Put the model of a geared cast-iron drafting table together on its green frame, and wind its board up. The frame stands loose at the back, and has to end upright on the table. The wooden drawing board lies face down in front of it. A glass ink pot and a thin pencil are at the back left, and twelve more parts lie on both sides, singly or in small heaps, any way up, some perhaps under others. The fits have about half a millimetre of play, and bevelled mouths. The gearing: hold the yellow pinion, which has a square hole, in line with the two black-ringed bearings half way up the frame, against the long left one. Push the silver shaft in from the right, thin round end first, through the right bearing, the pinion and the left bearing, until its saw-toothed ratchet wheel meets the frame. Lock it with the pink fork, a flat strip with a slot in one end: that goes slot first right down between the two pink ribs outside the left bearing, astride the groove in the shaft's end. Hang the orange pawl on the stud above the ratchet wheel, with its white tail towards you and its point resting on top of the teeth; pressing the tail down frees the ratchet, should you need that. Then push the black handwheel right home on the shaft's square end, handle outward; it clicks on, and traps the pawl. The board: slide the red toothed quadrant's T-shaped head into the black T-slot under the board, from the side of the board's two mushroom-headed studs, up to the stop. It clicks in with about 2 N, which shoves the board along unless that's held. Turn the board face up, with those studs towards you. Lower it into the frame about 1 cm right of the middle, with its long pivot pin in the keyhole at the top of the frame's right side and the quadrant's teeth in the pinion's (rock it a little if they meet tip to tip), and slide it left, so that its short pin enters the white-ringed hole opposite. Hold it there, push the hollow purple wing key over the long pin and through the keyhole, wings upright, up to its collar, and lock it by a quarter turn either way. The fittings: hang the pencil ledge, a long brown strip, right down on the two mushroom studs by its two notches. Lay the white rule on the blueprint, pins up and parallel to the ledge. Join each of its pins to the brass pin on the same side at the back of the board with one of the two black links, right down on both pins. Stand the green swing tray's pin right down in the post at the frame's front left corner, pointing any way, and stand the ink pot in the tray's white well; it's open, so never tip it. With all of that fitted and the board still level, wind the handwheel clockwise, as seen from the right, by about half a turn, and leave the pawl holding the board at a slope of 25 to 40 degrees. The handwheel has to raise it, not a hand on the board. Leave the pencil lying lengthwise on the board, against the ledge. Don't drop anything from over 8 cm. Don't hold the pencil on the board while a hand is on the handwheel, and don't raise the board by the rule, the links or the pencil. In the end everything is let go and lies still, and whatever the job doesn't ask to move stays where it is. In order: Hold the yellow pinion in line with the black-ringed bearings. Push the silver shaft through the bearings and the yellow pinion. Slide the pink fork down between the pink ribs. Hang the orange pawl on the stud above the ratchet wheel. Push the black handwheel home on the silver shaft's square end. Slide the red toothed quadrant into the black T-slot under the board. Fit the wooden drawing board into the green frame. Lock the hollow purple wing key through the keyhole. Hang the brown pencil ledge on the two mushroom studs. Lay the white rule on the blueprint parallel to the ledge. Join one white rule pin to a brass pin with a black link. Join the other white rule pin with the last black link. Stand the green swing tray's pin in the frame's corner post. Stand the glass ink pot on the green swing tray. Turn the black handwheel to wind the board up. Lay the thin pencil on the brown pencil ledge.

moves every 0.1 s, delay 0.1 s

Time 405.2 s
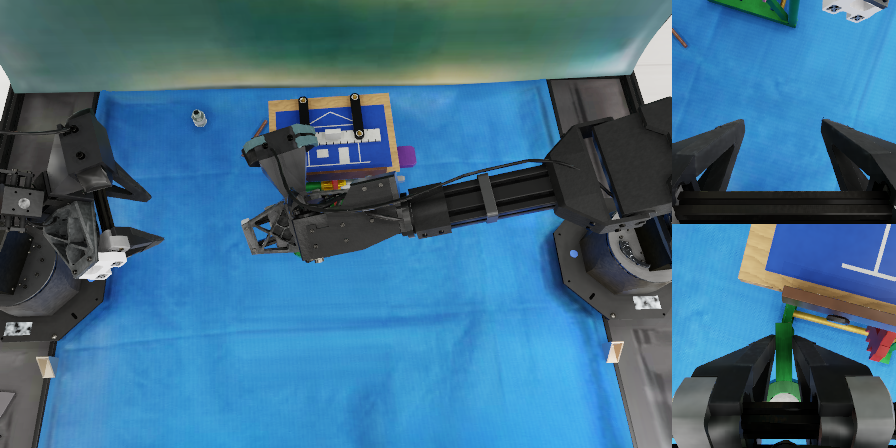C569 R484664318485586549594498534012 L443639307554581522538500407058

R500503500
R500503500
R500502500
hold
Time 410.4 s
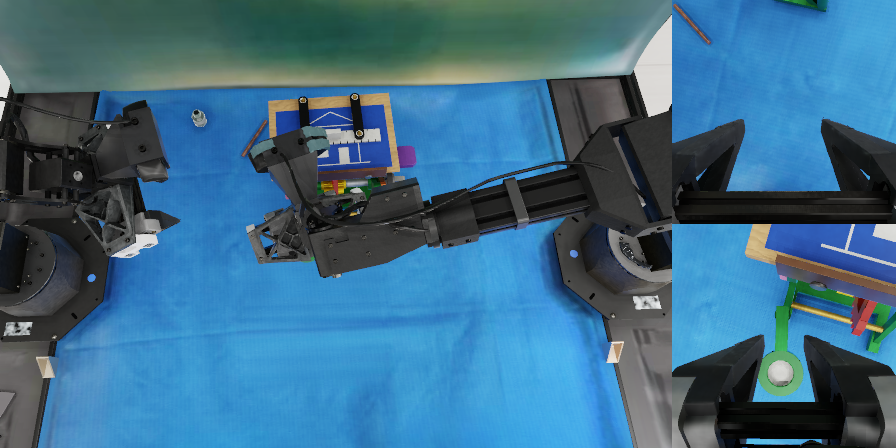C569 R488653313479582554593499538029 L446645318537589526530515406056

R510471495512494504500 L506514533500501513500
R509474502512495504500 L503514533499502512500
R509476509513496505500 L501516533497503511500
R509476513514497505500 L500517537496503512500
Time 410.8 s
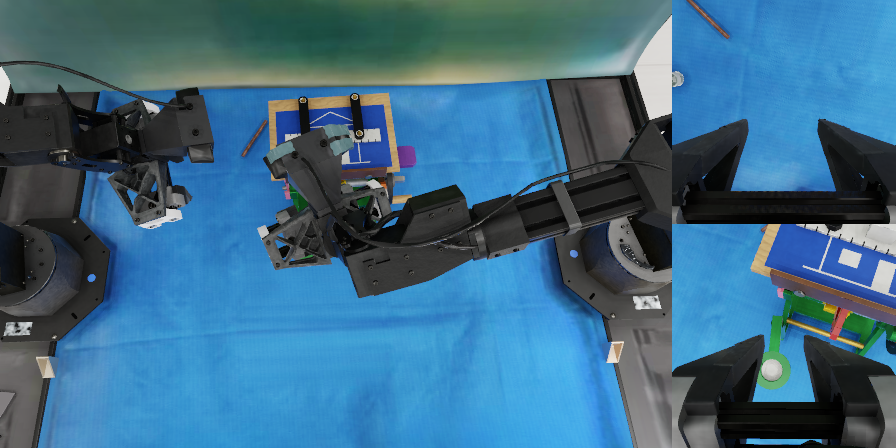C569 R491642314470571564590500543029 L447651330522595524523519405052

R505485508510498503500 L500510525497500507500
R505487513510499502500 L498510524497501506494
R505486518512499503500 L497513527495503507494
R507481525514500504500 L494517535494502508500
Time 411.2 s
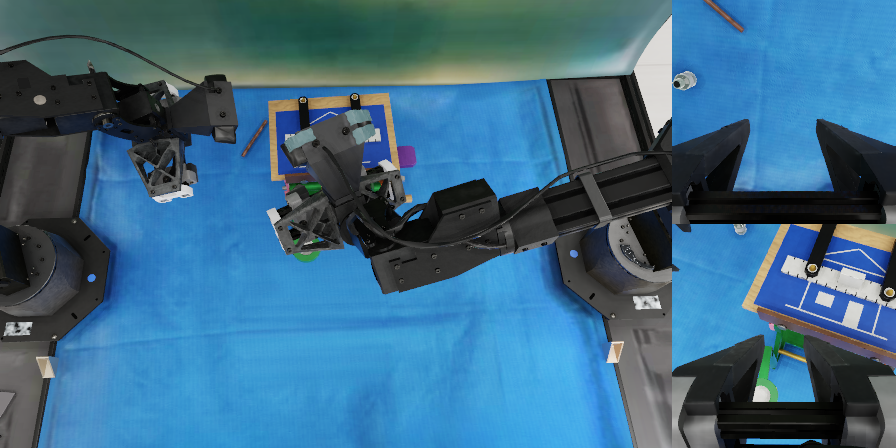C569 R493634319465560572590500544029 L446657339512597519516517403047

R504487519510500502500 L495511526496500505500
R506488522510501502500 L493511524495501504500
R506487525512501502500 L492514526493503504500
R507482530514502503500 L489517533492502505500
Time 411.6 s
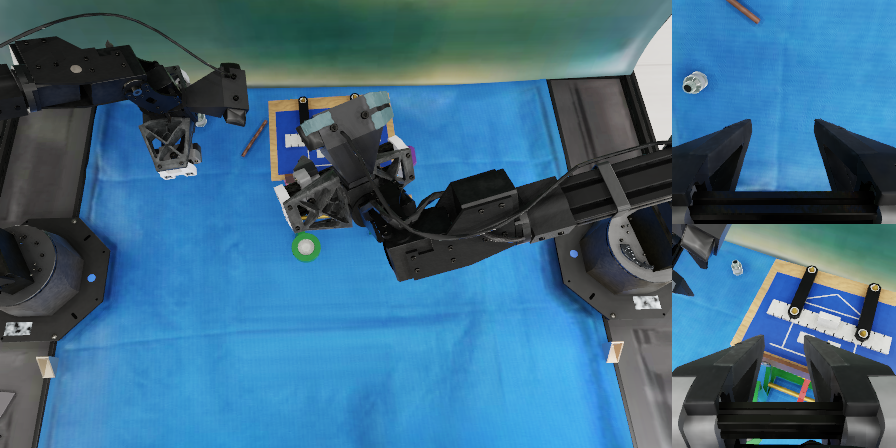C569 R494628327462549579590499544029 L443663349504599512511512401047

R505489523510501501500 L491511524495500503500
R506488523511501501500 L492510523496500501500
R507486525512501502500 L494512527495502501500
R509483530514502503500 L491516534494502501500
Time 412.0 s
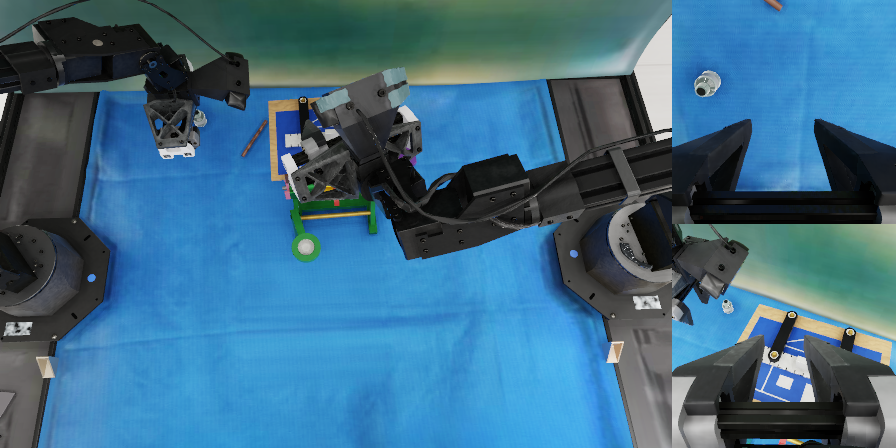C569 R496621335461536585591498542029 L440669358499600505508505400047

R506490523510502501500 L493509526496500500500
R507489522511501500500 L496508526
R508487524513501500500 L498510529499501498500
R509483528515501501500 L498512534499502498500
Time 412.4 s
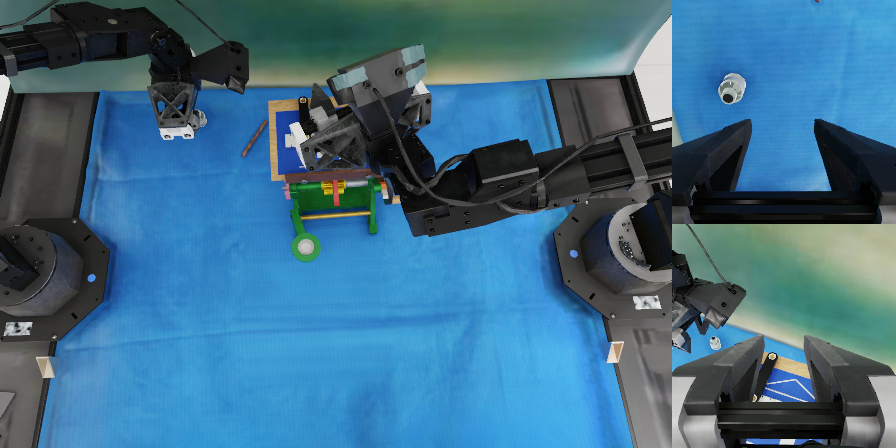C569 R498614344462523590591496540029 L438675368498600501506501400047

R511481531516502501500 L496510531
R512480532518501501500 L497506526
R511483527516501500500 L498503519
R512483526516500499500 L499499511
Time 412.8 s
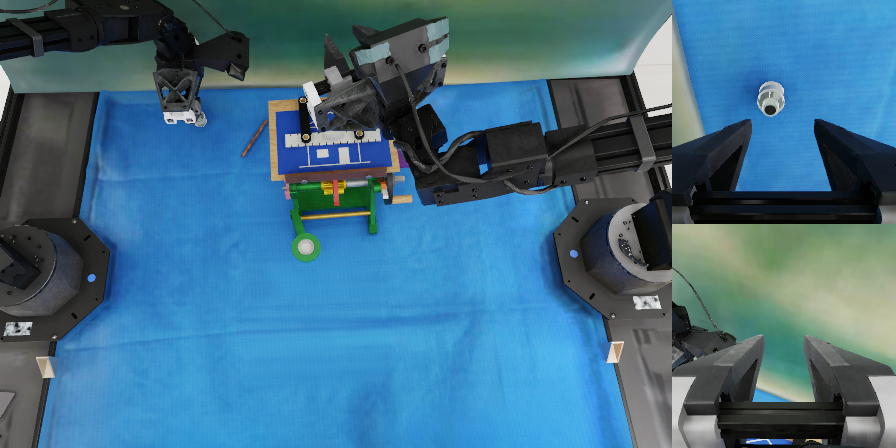C569 R502605355463503593593493537029 L436680377498600500505500400047

R512482526518500498500 L500495506
R510486521515500498500 L501493502
R511485521516499498500 L501493501
R513483520519498497500 L501493501
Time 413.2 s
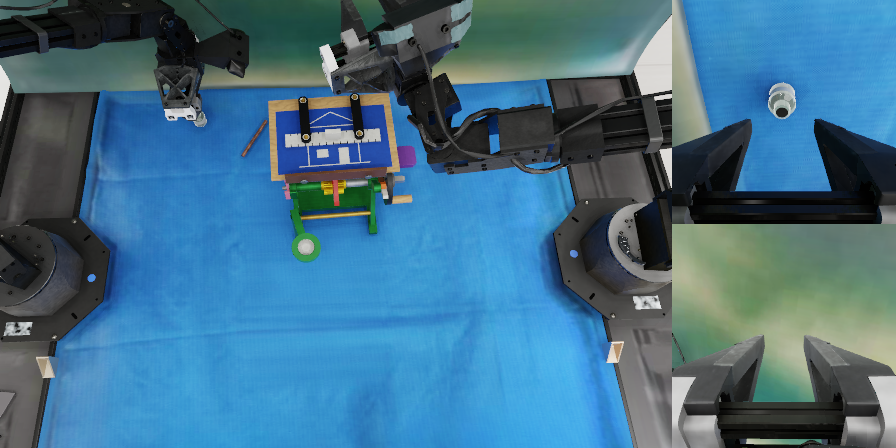C569 R507597363463485592593487536029 L436681378498600500505500400047

R515480520522497496500 L500494501
R516482519522497494500 L500494501
R513486514522496493500 L500494501
R512490510521495492500 L500494501
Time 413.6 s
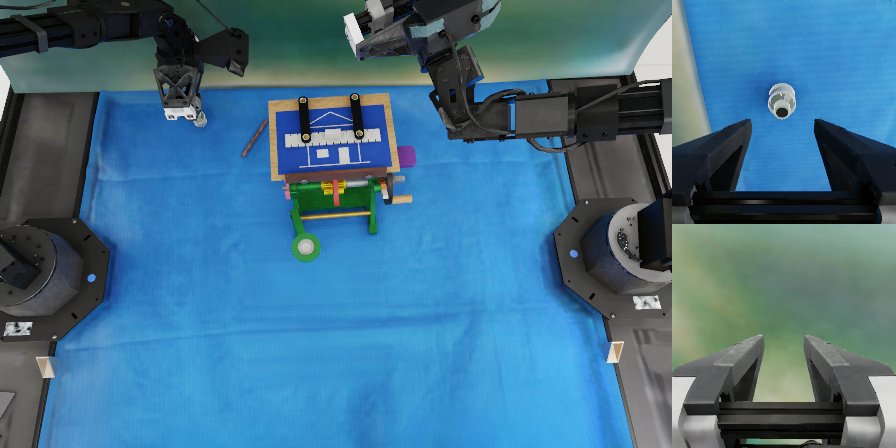C569 R513587370459462583591476534029 L436680378499600500505500400047

R511495507520494490500 L500496501
R510499504519493489500
R509505500518492487500
R508510498517492486500
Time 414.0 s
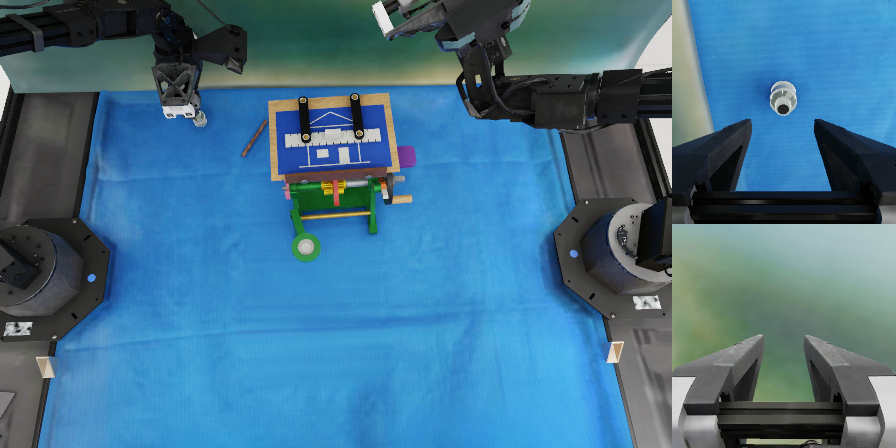C569 R518583371449446567585459532029 L436679378499600500505500400047

R507516495515491485500
R506521493514491484500
R507527492512490482500
R506533490510490481500
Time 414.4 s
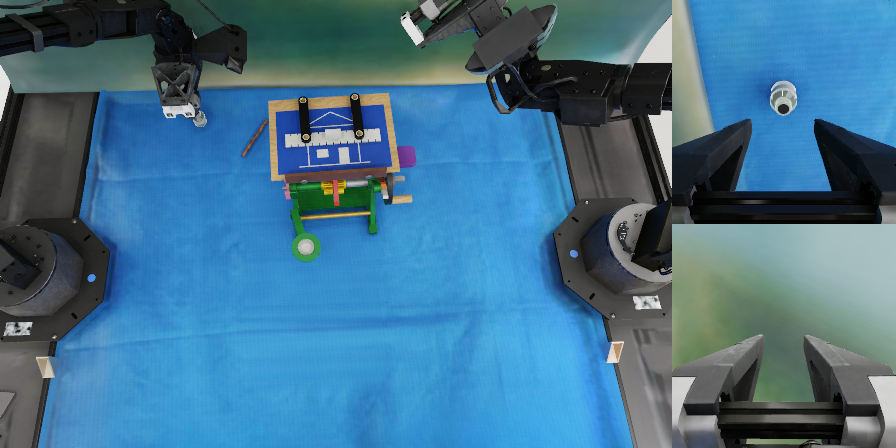C569 R522585368433443548573439530029 L436679378499600500505500400047

R508540490508491480500
R507543488506490480500
R508547488504491480500
R508550488503491480500
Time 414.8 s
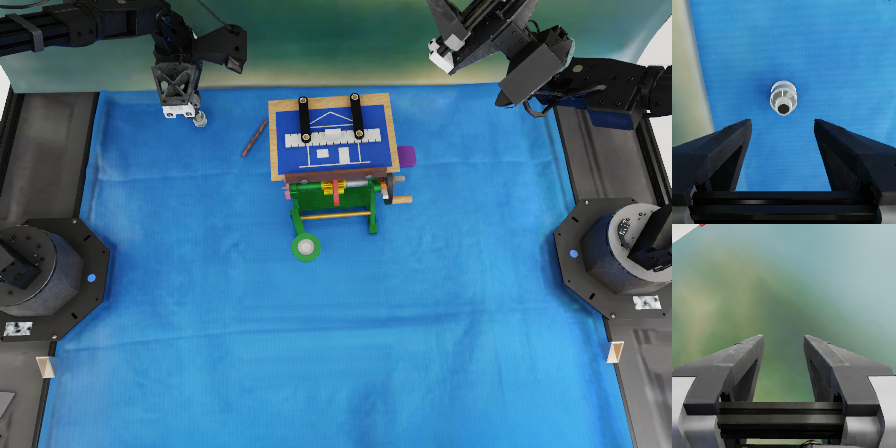C569 R526595362417454532554421528029 L436679379500600501505501400047

R506540493500494485500
R506539493499495487500
R507544491498494485500
R507543493497495486500
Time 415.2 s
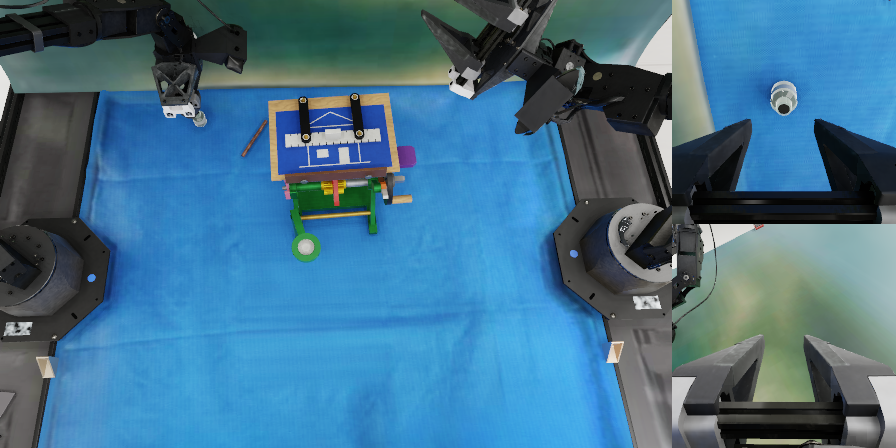C569 R529606357408468522537411526029 L436679379500600501505501400047

R508544492497495486500
R508547490496495485500
R509548490496495485500
R509548489496496486500
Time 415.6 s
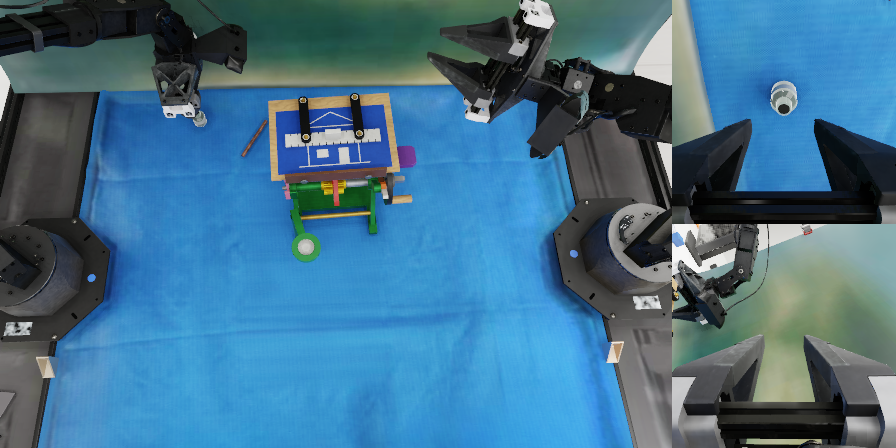C569 R532618353403483515520405525029 L436679379500600501505501400047

R510549487495495486500
R510550486495495486500
R507537492495497490500
R506537490495497491500
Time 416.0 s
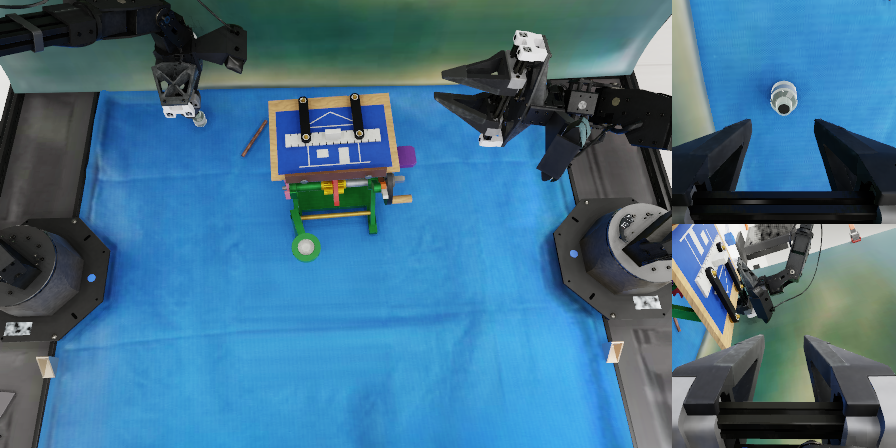C569 R535630348400498509504403525029 L436679379500600501505501400047

R506542487495497489500
R508548484495496488500
R506538489495497491500
R502538488496497492500
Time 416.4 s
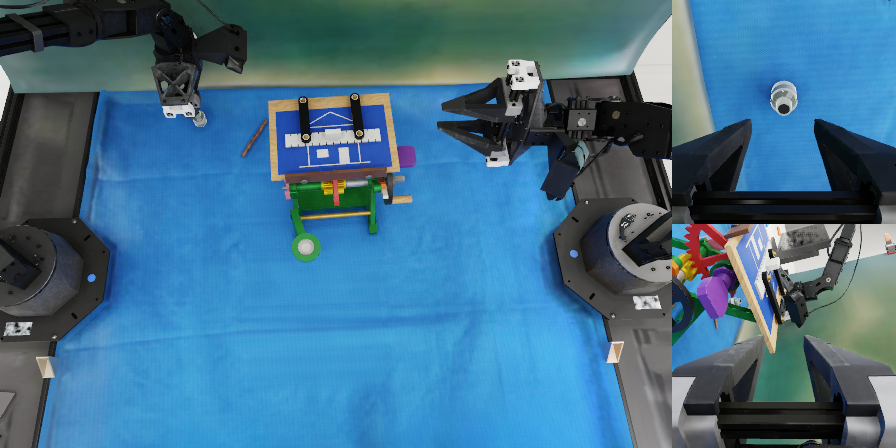C569 R538640343400509503492403523029 L436679379500600501505501400047

R500542485497496491500
R498547480498495490500
R499537485496497493500
R499535485497497493500
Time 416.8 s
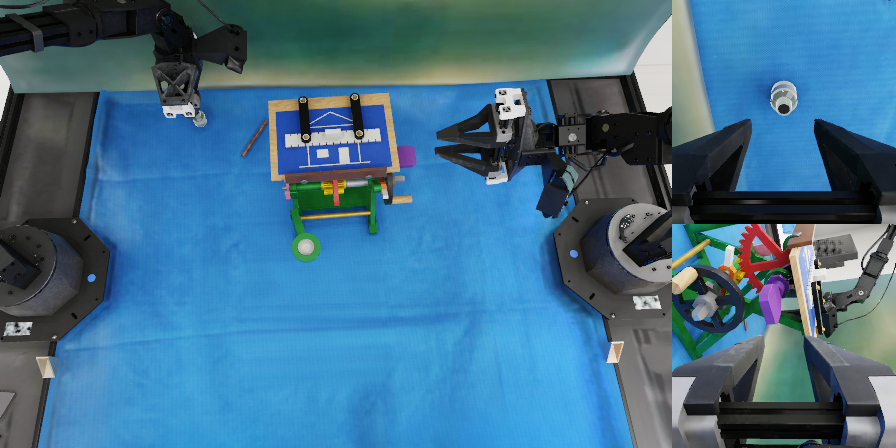C569 R537651338402517498483403517029 L436679379500600501505501400047

R499536486498498493500
R499536484498498493500
R499532485497498494500
R500527488497499495500
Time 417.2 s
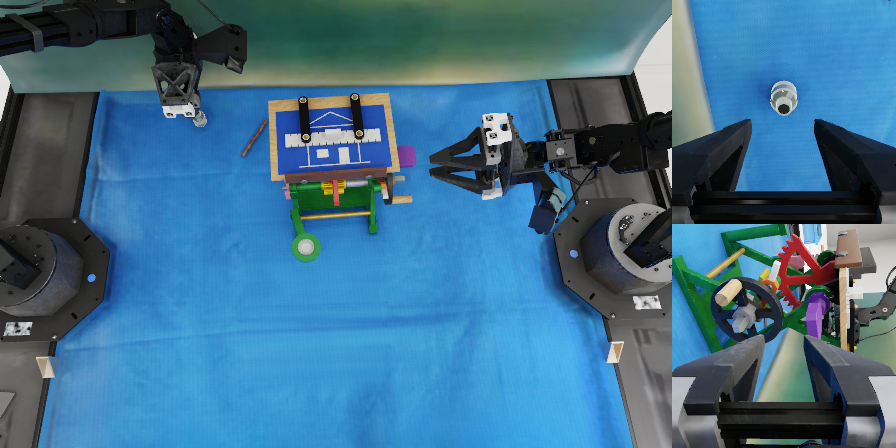C569 R537659334403523495477403512029 L436679379500600501505501400047

R501521492496500496500
R502519492496500496500
R503519492496500496500
R503519491496500496500
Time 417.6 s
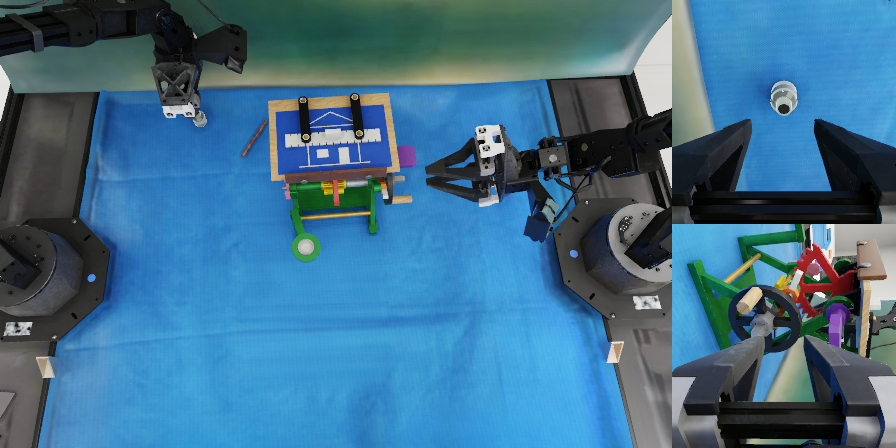C569 R536662332403525494474404509029 L436679379500600501505501400047

R503518491496500496500
R503518491496500496500
R504518491496500496500
R504517492496500496500
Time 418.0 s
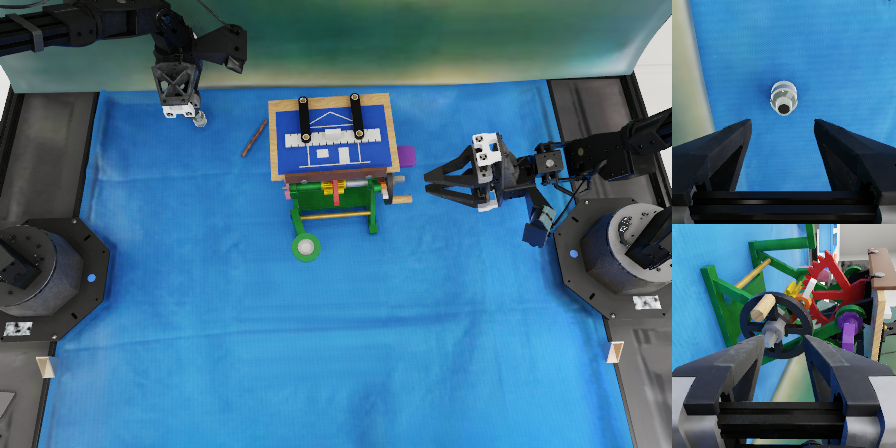C569 R536665331404527493472404507029 L436679379500600501505501400047

R504514494496501497500
R503512495495501497500
R504512495495501497500
R504511496495501498500
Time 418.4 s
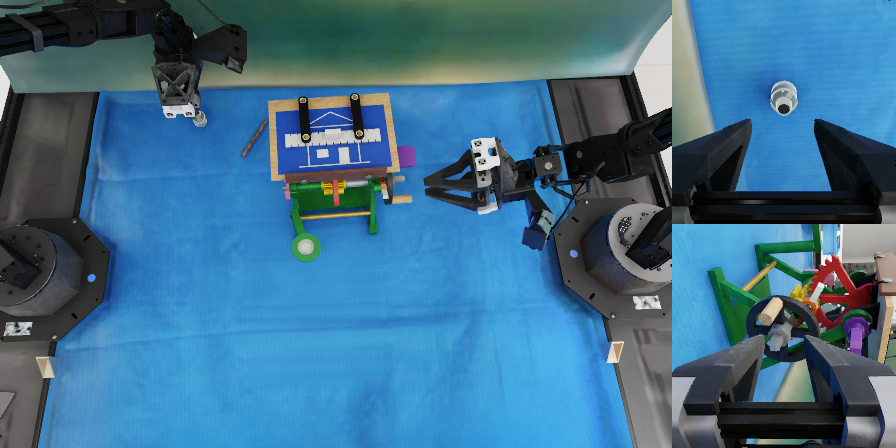C569 R536666330404528492472404507029 L436679379500600501505501400047

R504511496495501498500
R503511496495501497500
R503508497497501498500
R502505498
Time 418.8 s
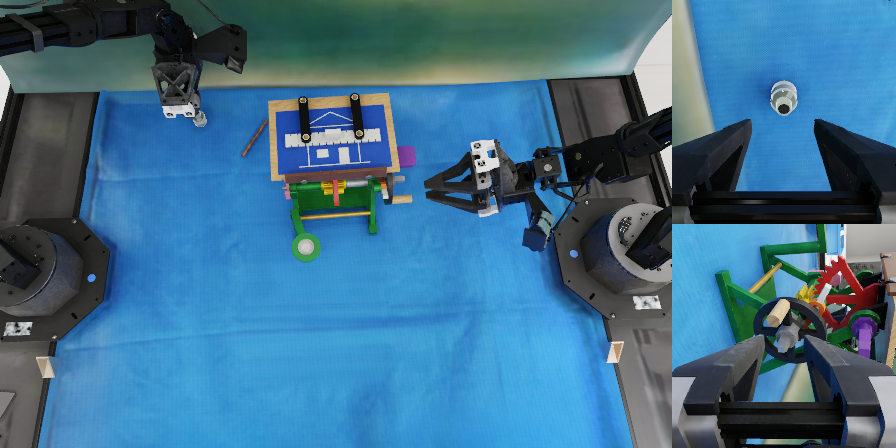C569 R537668330405529492470405509029 L436679379500600501505501400047

R501503499
hold
hold
hold
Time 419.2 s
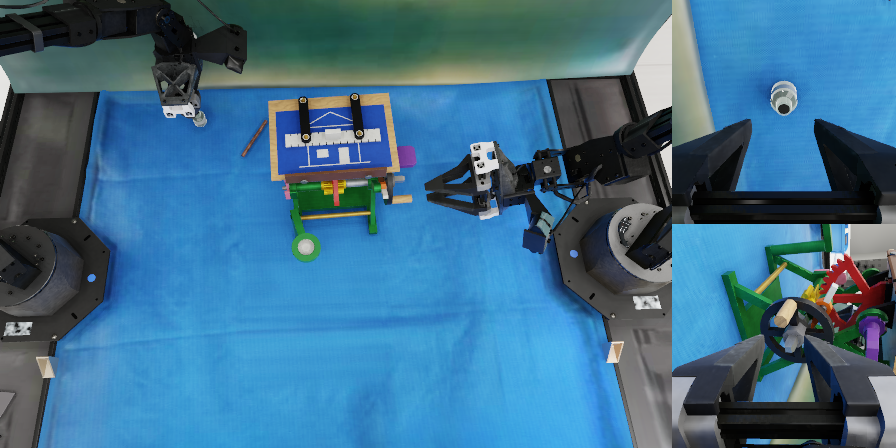C569 R537669329405529492470405511029 L436679379500600501505501400047

hold
L500509500
L499516499
L499517498
L497520496498500502500
L497520496497500502500
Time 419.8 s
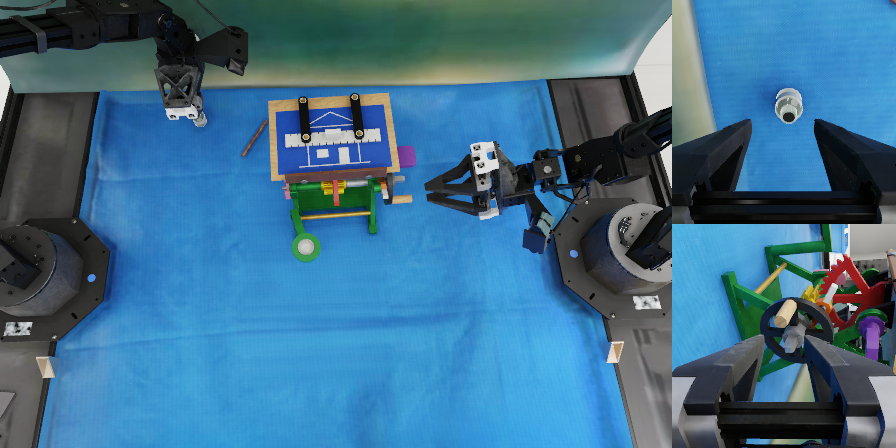C569 R537669329405529492470405511029 L437682380501600502505502400047

L497519496498500502500
L497516496
L497516495
L497515495
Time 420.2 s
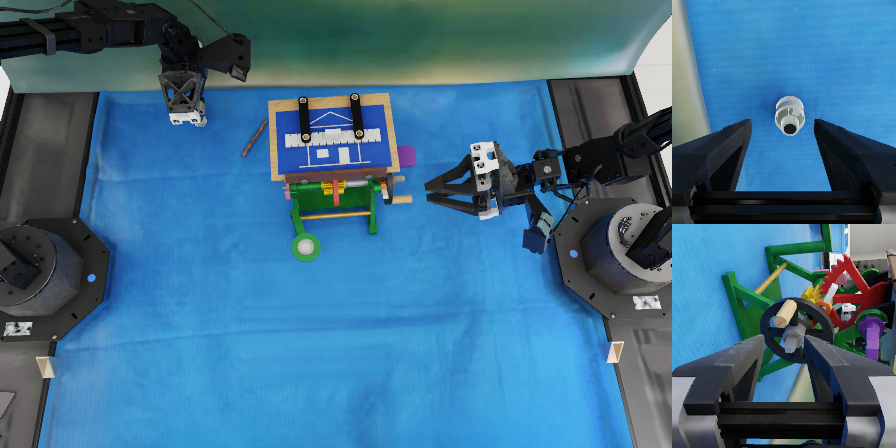C569 R537669329405529492470405511029 L437686380500600502505502400047

L497515495
L497516495
L497513495
L497510495
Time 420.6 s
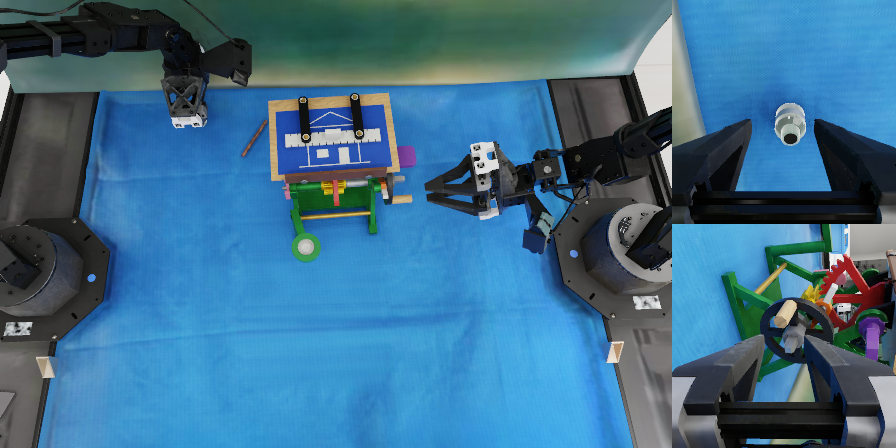C569 R537669329405529492470405511029 L437688380500600502505502400047

L497508495
L497507495
L497507495
L497507495
L498505496
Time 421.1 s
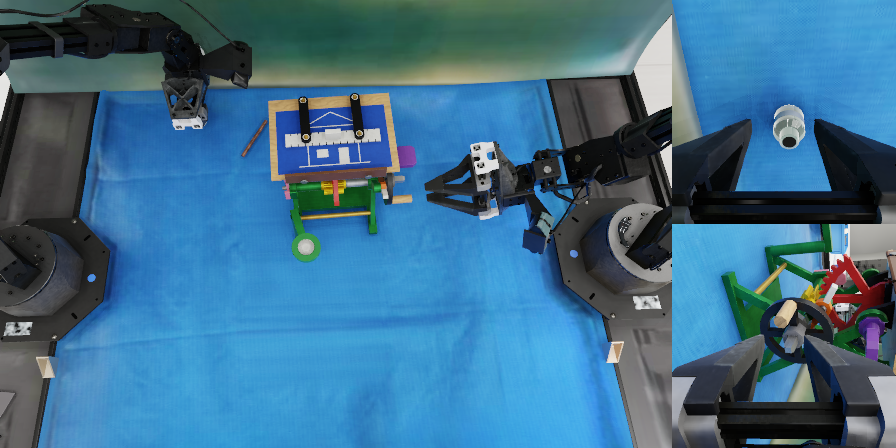C569 R537669329405529492470405511029 L436689379500600501505501400047

L499504497
L500502498
L500501498
hold
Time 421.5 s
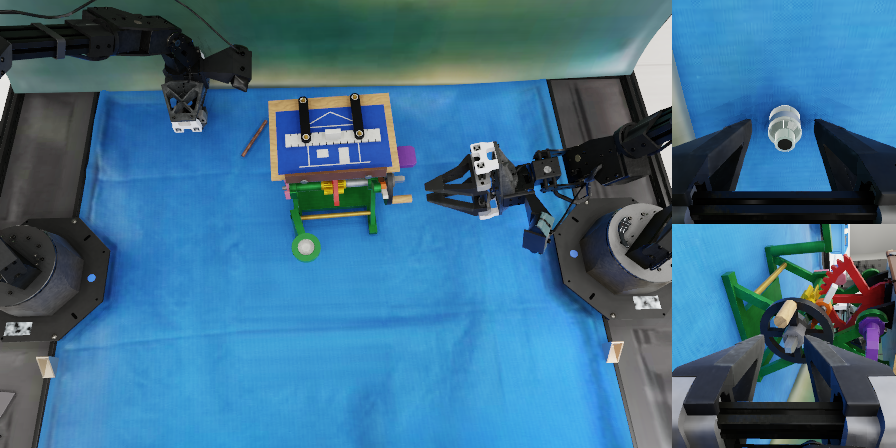C569 R537669329405529492470405511029 L436690379499600500505500400047

hold
hold
L501499500500500500465
L501499500500500500465
L500499500500500500478
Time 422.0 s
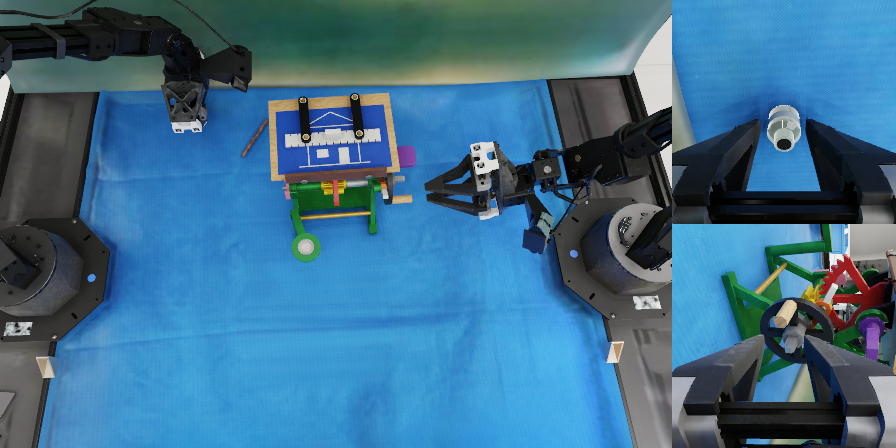C569 R537669329405529492470405511029 L436690379499600500506500400023

L500499501500500500489
L501499500500500500489
L501499501500500500489
L501492501
L500484500
L502474502
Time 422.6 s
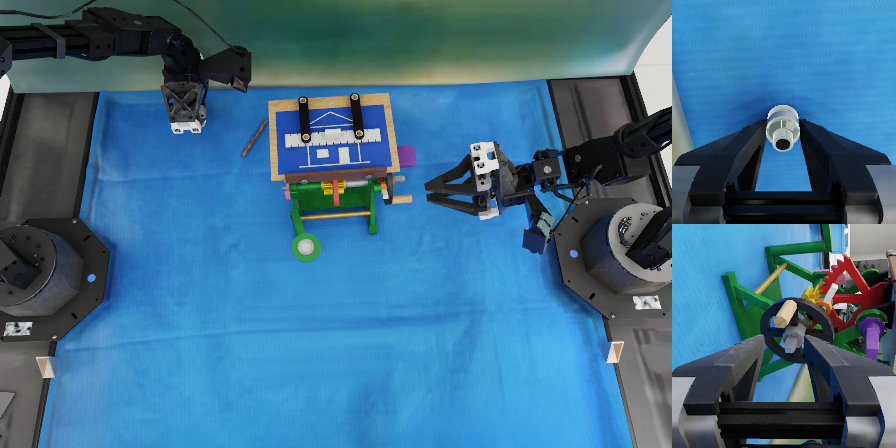C569 R537669329405529492470405511029 L435690378498600499506499400023

L503467503
L503468503
L503472504
L503481504
